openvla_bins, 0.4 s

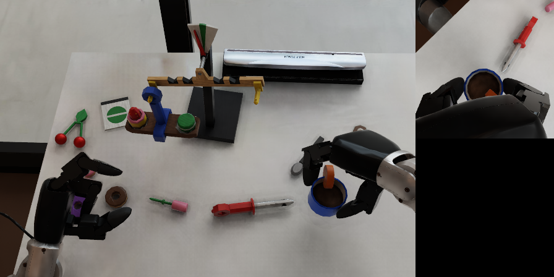R 173 82 697, -37 71 60, -63 -67 40, 52, tips -15 47 127, -17 107 125, -48 37 56. L -120 72 645, 98 -14 -12, -16 -97 -17, 45, tips 26 58 123, 28 112 129, 51 42 48. Camera 708, -4 -50 -87

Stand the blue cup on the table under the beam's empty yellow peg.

110 122 117 137 146 183 93 128 128 128 128 128 128 128 128 128 128 128 128 128 128 128 138 128 128 128 128 128 128 128 128 128
